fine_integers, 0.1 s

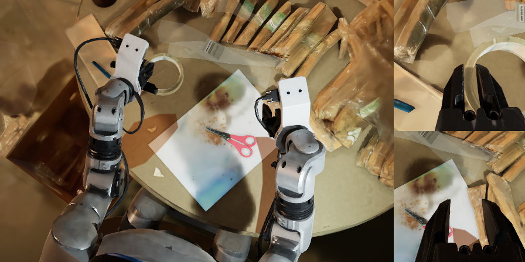R 378 -95 158, 61 37 -70, 52 -85 0, 35. L 391 201 88, 76 -5 -65, -2 -100 6, 14. Camera 148 -12 858, 17 7 -98, 36 -93 0
37808,-9509,15796,-26195,-7364,-10999,3536,39104,20101,8798,27962,157,12949,1351

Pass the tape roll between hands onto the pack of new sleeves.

37782,-9976,15590,-26333,-7251,-10958,3628,36930,25358,8418,28839,4819,13406,0
